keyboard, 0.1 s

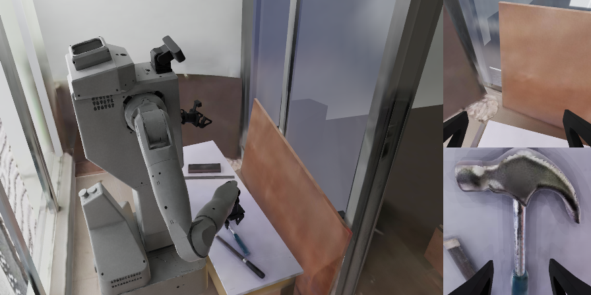R 48 1356 1343, 2 100 0, 91 -1 42, 52. L -92 1170 2005, 76 36 54, 57 0 -82, 89. Camera 1402, 0 56 83, 100 0 0

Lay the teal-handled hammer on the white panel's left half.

R> a2 f7
